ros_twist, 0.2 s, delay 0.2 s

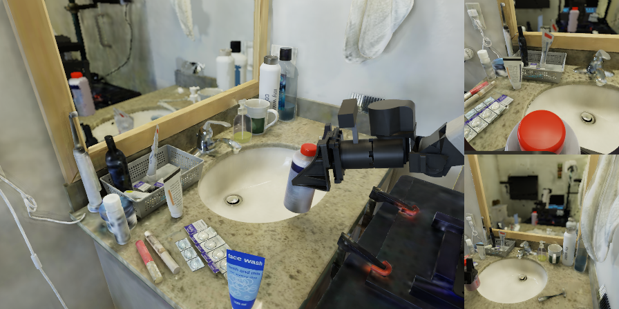R 342 58 126, 93 25 -27, 25 -97 -3, 59. Camera 122 578 495, 53 -68 -50, -79 -61 -1

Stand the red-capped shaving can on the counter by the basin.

twist: {linear: {x: -0.052, y: 0.133, z: -0.024}, angular: {x: -0.02, y: 0.01, z: 0.35}}
gripper: {position: 0.019}
